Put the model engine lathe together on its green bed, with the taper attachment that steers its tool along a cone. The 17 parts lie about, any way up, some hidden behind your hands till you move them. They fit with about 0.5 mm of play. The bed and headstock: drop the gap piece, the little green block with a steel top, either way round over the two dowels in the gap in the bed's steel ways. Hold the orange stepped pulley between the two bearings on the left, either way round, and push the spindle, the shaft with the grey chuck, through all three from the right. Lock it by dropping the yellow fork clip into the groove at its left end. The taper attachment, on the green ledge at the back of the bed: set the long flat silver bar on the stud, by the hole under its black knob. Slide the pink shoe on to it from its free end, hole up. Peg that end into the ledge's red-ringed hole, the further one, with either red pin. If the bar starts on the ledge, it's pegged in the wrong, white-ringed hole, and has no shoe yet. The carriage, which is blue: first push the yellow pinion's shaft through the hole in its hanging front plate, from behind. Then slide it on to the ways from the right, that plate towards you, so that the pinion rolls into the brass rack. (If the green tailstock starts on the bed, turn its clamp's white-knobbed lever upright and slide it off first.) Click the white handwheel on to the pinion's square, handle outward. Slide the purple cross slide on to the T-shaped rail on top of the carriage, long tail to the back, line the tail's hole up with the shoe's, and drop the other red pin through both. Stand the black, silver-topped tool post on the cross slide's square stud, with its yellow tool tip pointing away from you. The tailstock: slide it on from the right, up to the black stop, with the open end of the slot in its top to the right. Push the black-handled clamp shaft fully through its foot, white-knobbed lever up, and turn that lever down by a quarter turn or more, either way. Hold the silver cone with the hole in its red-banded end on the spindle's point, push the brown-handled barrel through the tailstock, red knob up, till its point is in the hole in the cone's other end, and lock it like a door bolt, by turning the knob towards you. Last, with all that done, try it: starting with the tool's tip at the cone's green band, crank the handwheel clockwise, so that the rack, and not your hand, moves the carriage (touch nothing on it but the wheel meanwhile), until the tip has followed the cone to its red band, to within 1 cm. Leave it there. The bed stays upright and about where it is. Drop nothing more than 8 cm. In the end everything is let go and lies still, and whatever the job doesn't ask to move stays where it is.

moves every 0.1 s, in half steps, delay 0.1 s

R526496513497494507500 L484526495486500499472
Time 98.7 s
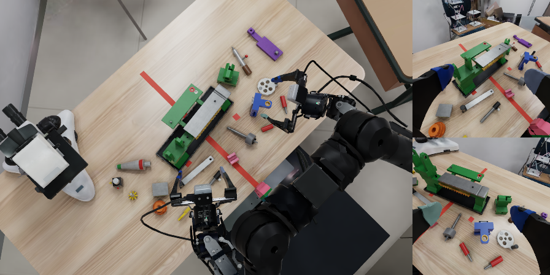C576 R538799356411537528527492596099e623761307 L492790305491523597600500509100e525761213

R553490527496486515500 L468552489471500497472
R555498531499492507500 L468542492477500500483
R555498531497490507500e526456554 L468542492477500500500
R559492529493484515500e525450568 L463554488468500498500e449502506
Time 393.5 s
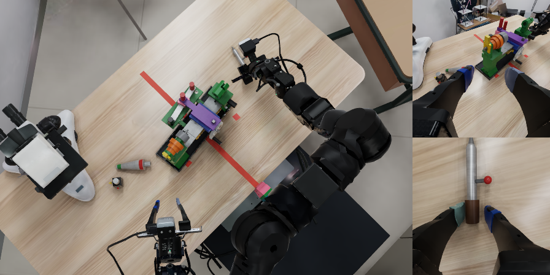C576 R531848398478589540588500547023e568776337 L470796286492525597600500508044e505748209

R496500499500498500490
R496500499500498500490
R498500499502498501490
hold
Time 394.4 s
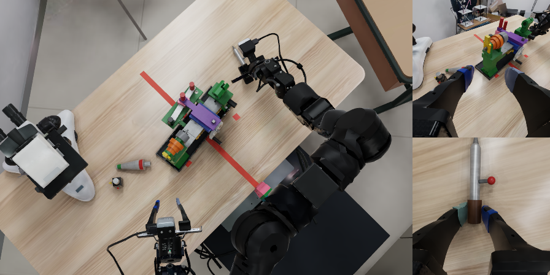C576 R530847397477589539587500549020e570777336 L469795286491526596599498510046e504747210

R507454495513484500490 L466436552500500500500
R513470490517478498490 L464478558498498496500e436480525
R518488487512480497490 L470502547497496495500e442486528
R517486485517476498490 L472508534492486491500
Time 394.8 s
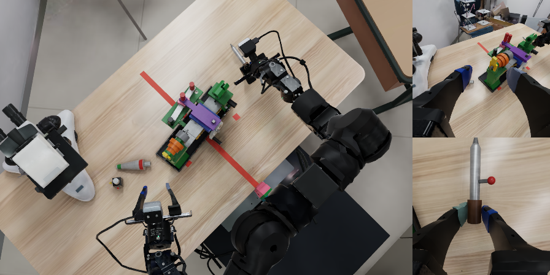C576 R531840395472585544580496559020e577780331 L462786297490526596599497511050e497743212

R517478485521470499490 L475516528488476480500
R518476481522468498490 L482518529489474476500
R521478481524468496490 L482516529489474478500
R521476481522466498490 L485520529488474477500
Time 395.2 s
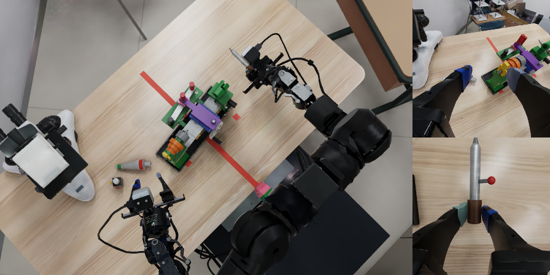C576 R533835392462578550566486574020e587781327 L456791301476538590593483532050e493745215

R521478481522466498490 L485518529490474477500
R522476482524468496490 L484520526490474477500
R519478479522468498490 L484522526490474477500
R518476478522468498490 L486524524490472477500e511564532
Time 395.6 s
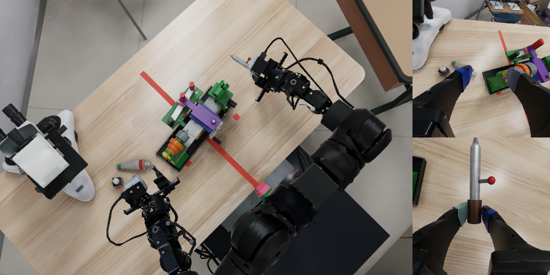C576 R535830389450570551548473584020e598778324 L453796306467551580581472551050e492753219

R519476479522468498490 L486526524490472477500e512568536
R518476481522466498490 L487526523490472477500
R519478479521466496490 L482524522489472478500
R519476479521468496490 L486530517488472477500
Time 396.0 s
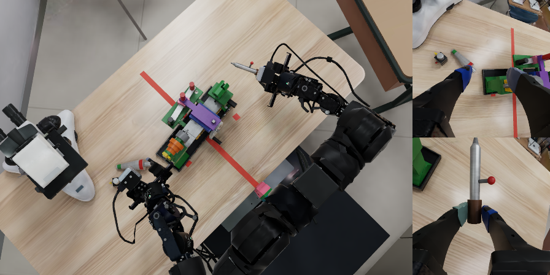C576 R538826385440563550530460587020e606774324 L451802309462561569566465567050e493763225

R518476481522468498490 L488532518490472477500e503546554
R518476481524466496490 L487534516488472477500e506546556
R518476481524468496490 L490534515490472474500
R516474480522468498490 L486532514490472477500
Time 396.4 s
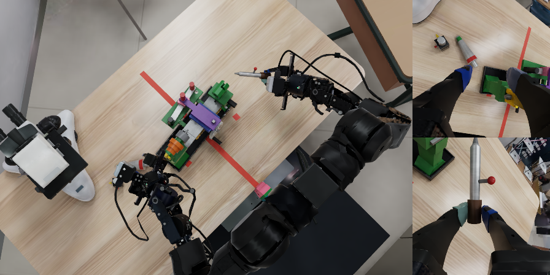C576 R541820381429555543507445583020e615767326 L448810312461575554542462583050e494771237

R516476480522466498490 L490538510488470477500
R518476481522466498490 L494538511486472476500
R518474484524468499490 L496538512488472473500
R517474483524468499490 L493536512491468472500
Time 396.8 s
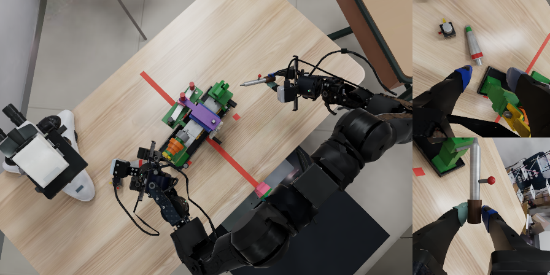C576 R543815376420550533488432573020e620761328 L447817314465586538519467593050e497777251

R517474483522468498490 L495538509490468474500e531516599
R515472484522468498490 L498538512491470472500
R515472484524468499490 L500540510491470472500
R511478486518474499490 L497548507494482485500
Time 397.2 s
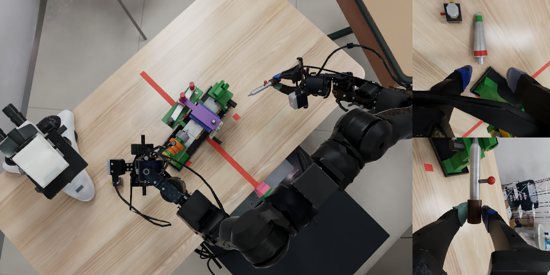C576 R546810372414546522473422556020e623754330 L445825314473594523494475597050e502780268

R510486490514482498490 L502552510501494493500
R507488495511486499490 L505552504
R505488497508490499490 L503542500e507496521
R504488498507492501490 L499528504e504494521
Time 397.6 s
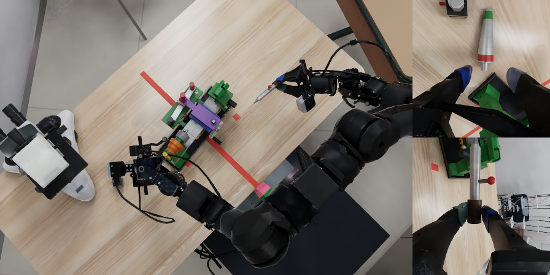C576 R548808370412545516467419548020e624751332 L445835315475595521491476597050e502779274

R503490497506492502490 L502522507
R501494498504494501490 L499516504
R503492500508492499490 L502508504
R505488497511488499490 L499502504
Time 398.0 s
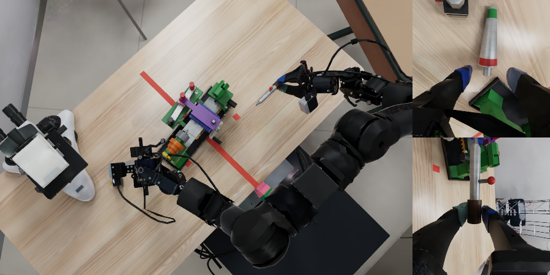C576 R548807369411544513465417543020e625749333 L445838315476595521490476597050e503778276

R507486495510486500490 L499498504
R505486494510486500490
R505488497510488500490
R503492500506494499490
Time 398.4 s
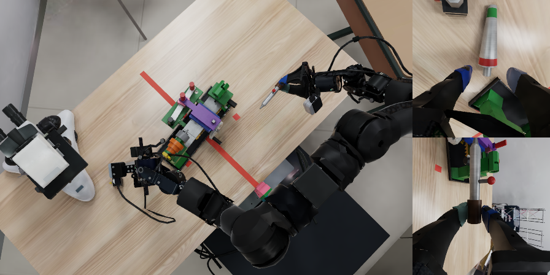C576 R549805367410544507461414534020e625747334 L445838315476595522490476596050e502778276

R502496501
R500498503
R499496504
R499496504
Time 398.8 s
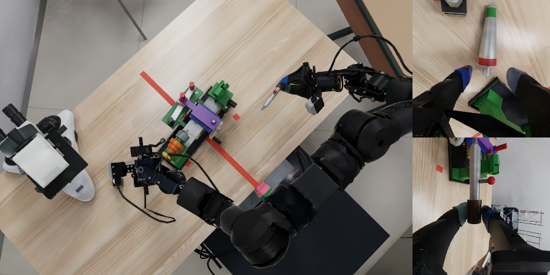C576 R550805367410544507460414533020e625746334 L445838316476595522490475596050e502778277

R499498504
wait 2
L494514501
L489526501502498501500
L493528499
L496526499
L496522499
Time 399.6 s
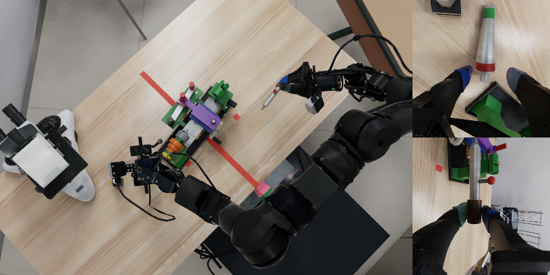C576 R549804367410544507460414533020e625746334 L444842317475594523490474596050e501777278

L494518498
L500512497
L497510497
L497514497
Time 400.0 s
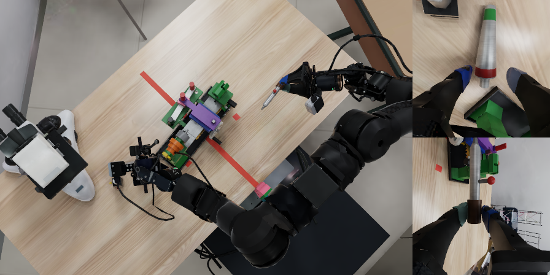C576 R549804367410544507460414533020e625746334 L443845318475594523490474596050e498774280

L497516497
L497516497
L498510499498500499473
L501504496498500499473
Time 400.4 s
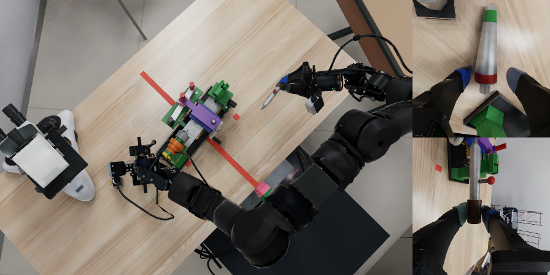C576 R549804367410544507460414533020e625746334 L443847318475594523490474596039e496772281

L501502496500500500483
L498502496500500500490
L499504494498498499490
L502504494498500499490
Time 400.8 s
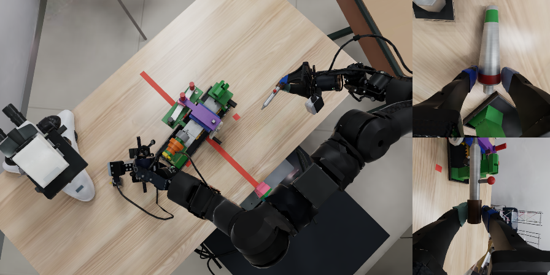C576 R549804367410544507460414533020e625746334 L443847318476594523490474596033e495772281

L498502496
hold
hold
hold
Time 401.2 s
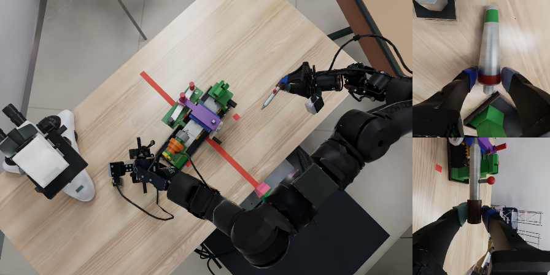C576 R549804367410544507460414533020e625745335 L442847318476594523490474596033e496773280

hold
R505468532 L501474498499502502490
R509436566 L501446498499506502490
R490456579 L493436505501516508490
R470498569 L494446511502524510490
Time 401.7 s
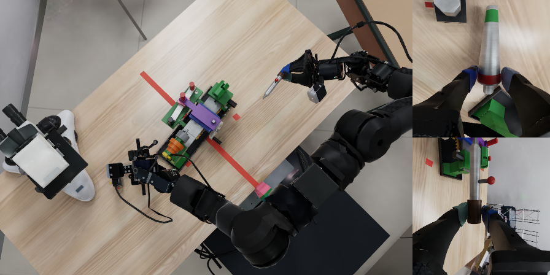C576 R549796378410543507461414532020e624744338 L442840316476595522494475597033e498775278

R460518560 L497454510501526508490
R466500545 L501474506499516504490
R458508536505502504490 L497472503499514507490
R452530528 L502466504499520507490
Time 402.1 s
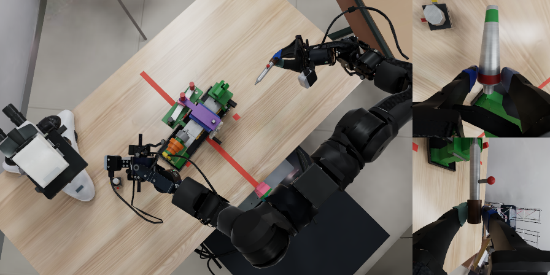C576 R543800386411545507459414531020e617751343 L443834318477594526508475597033e500777275

R441540529 L502458507501526508490
R453520524 L499470504501518506490
R451522520 L499470504501516506490
R447534519 L503466505498522506490
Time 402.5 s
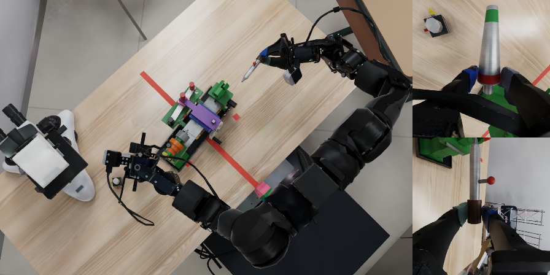C576 R535807390411545508459414531020e608760345 L444828318478593529521476595033e500778273

R438544517 L504458508498526509490
R453526511 L502470507501516506490
R475508506 L507464508499522507490
R493500502 L514452508498534509490
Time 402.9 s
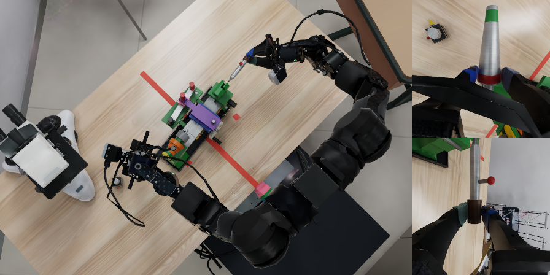C576 R526813392411544507460414532020e599765347 L445822319479593531536478591033e498778270

L516438513498538512490e480496474
L514438514501538511490e476492473
L517442514498540512490
L522442518498538512490
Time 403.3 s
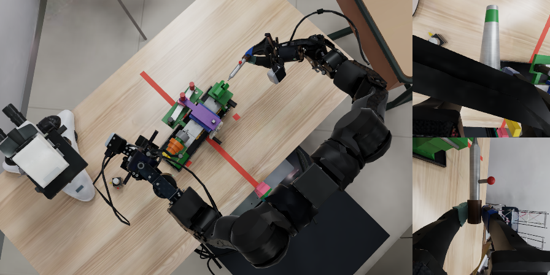C576 R526813393411545507460414532020e599765347 L449812320482592534560483578033e495777267

L524438524501538511490
L524440524501540511490
L527444524500540513490e459474477
L530446524500538513490e447462467
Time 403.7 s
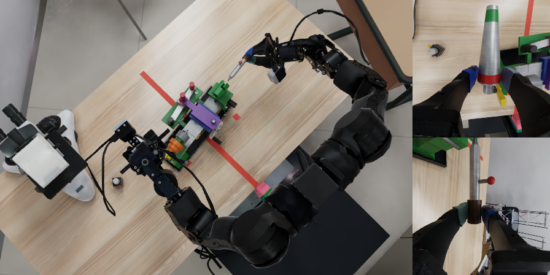C576 R526813393411545507460414532020e599765347 L454803324487592537578486561033e492775265

L531450522497538513490
L536452526498538512490
L541458528500540513490
L541462528500540513490
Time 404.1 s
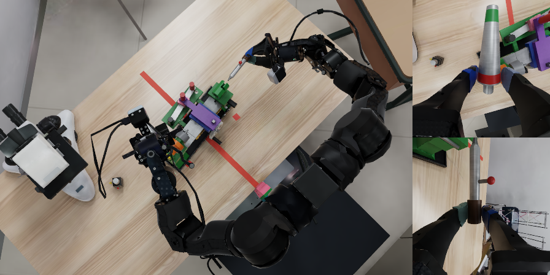C576 R526813393411545507460414532020e599765347 L461794328491592539592493539033e483768262

L546468529498540512490e472466509
L545470531498540512490e476466514
L546476532500540513490
L551482533501540511490
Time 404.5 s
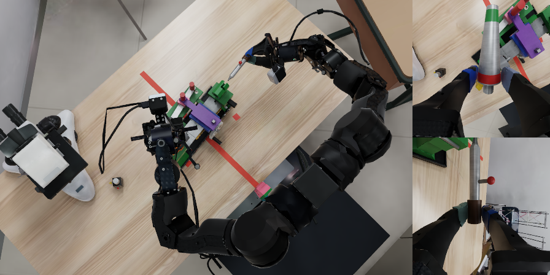C576 R526813393411545507460414532020e599765347 L470789333495592539600501510033e479762264

L555492534500540510490
L556500535498540509490e490476525
L552510531498540509490e487474520
L543518529498538512490
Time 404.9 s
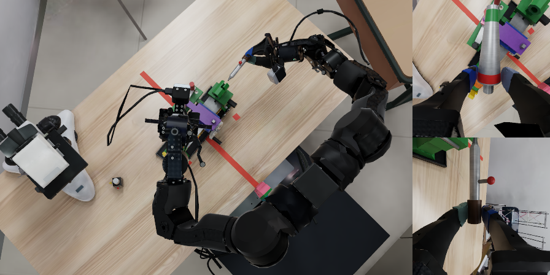C576 R526813393411545507460414532020e599765347 L481790339501592538598506481034e478760268

L538532523498538512490
L540536524501540508490
L532546518498538509490e497490513
L526552513497538507490e496488512
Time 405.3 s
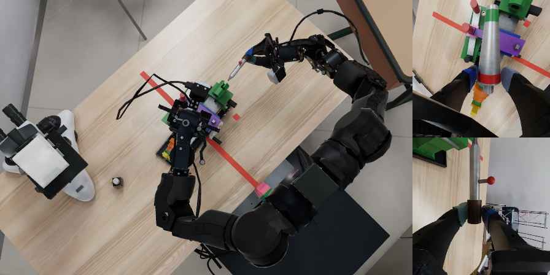C576 R526813393411545507460414532020e599765347 L488798343505593537589513457034e478759271

L511530506498524506490
L503524505499518504490
L505526507501522506490
L507532503498522506490
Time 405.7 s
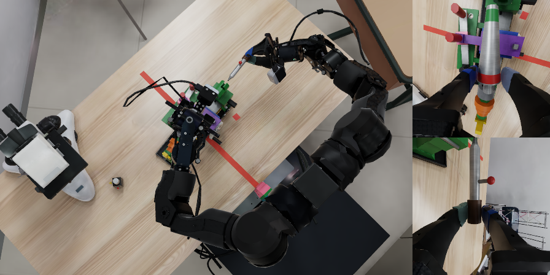C576 R526813393411545507460414532020e599765347 L489804344507593535581515444034e478759272

L507520503499514504490
L507516503500508500490
L506516502
L504518501
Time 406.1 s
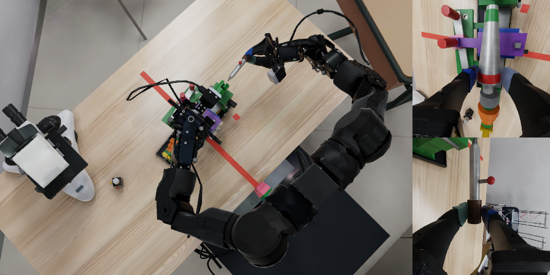C576 R526813393411545507460414532020e599765347 L489808344507594534576517437034e479759273

L507516501
L509514502
L507514503
L506512502
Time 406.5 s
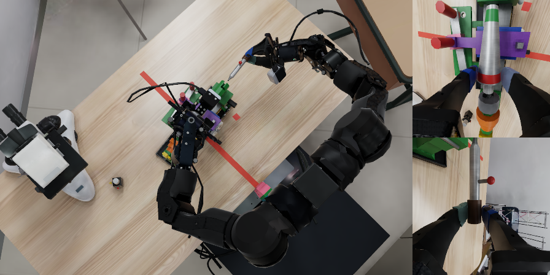C576 R526813393411545507460414532020e599765347 L489811344507594534576517437034e479760273

L506506502
L506502502
L506498502
L506498502
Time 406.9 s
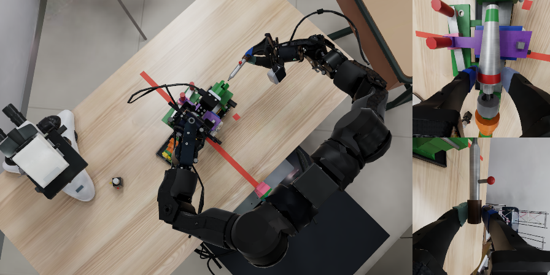C576 R526813393411545507460414532020e599765347 L489813344507594533576517437034e479761273

L506500502
L506500502
L506498502
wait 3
R497500495502500501490
R493500492
R490502490500500503490
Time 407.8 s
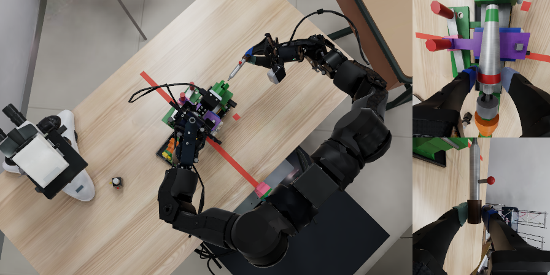C576 R526813392411544507460414531020e599765347 L489813344508594534575517436034e480761273

R490502490
R492500491500502503490
R493500492
R490498490
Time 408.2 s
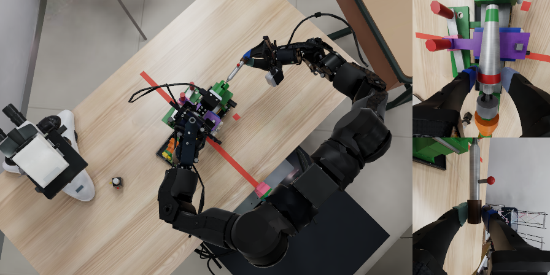C576 R525813391410544508461414531020e599766346 L489813344508594534575517436034e480761273

R487498487
R485498483
R487498482
R488498483
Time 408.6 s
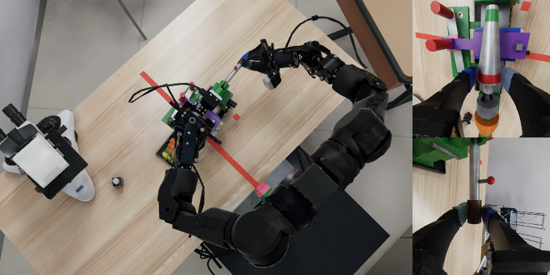C576 R522813388410543508461413531020e599767345 L489813344508594534575517436034e480761273

R490500484
R490500487
R488500483
R483500479
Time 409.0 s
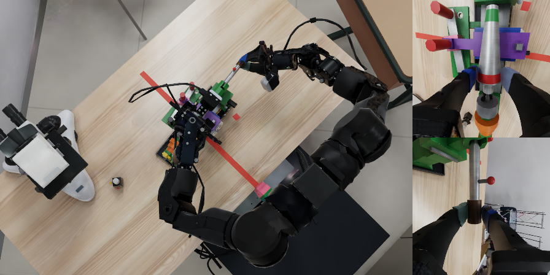C576 R522813388410543511462413531020e600767345 L489813344508594534575517436034e480761273

R483498476
R483498476496494502490
R486498476495494503490
R489500481497496503490
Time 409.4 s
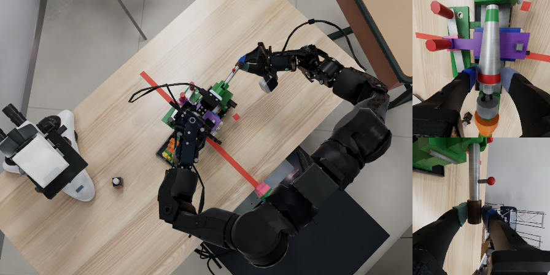C576 R520813386410543510462413532020e600767344 L489813344508594534575517436034e480761273

R498500493
R498500493
R498500493
R498500493
R498500493
R499500494
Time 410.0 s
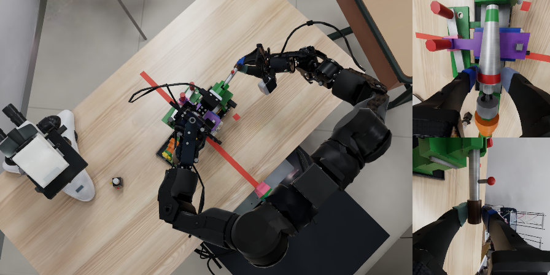C576 R520813386410543510462413531020e600767344 L489813344508594534575517436034e480761273

R499500494
R498500496
R498500496
R498500496
R498500496
R498500496
R498500496
R498500496
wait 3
L500502500503502500490
hold
hold
L497500497501500498490
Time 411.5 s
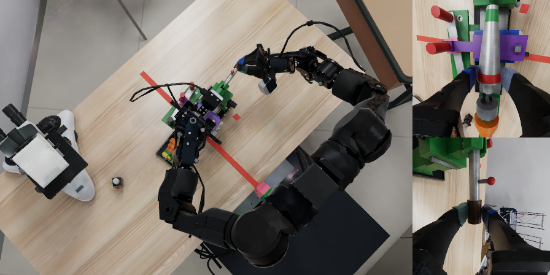C576 R520813386410543510462413531020e600767344 L490813345509593535575517436034e480761273

L493500492
L492500491
L492500491
L497498495
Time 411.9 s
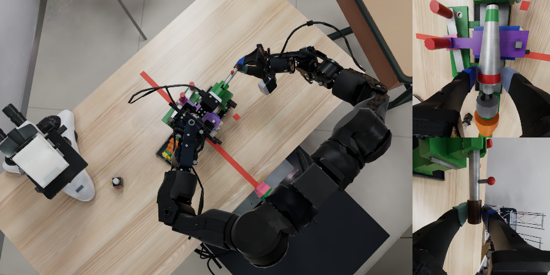C576 R520813386410543510462413531020e600767344 L489813344509593535575517436034e479761272

hold
hold
hold
hold
hold
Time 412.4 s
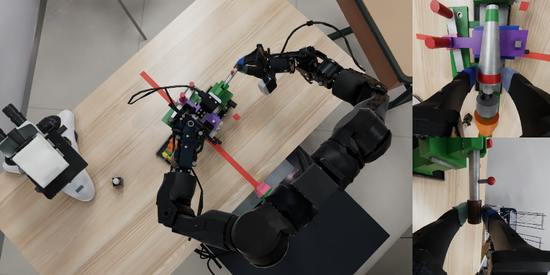C576 R520813386410543510462413531020e600767344 L489812343509593536575517436034e479761271

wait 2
L499502502
L497506503497500503490
L496506505
L496506502496498505490
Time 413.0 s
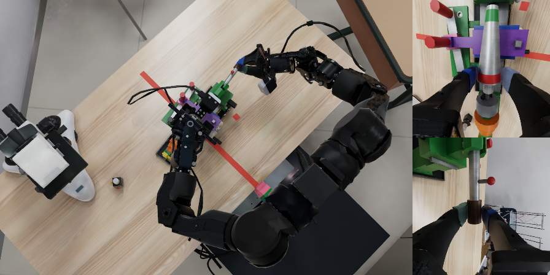C576 R520813386410543510462413531020e600767344 L489813343509593535575517436034e479761271

L499504502
L502500504
L499500504
hold
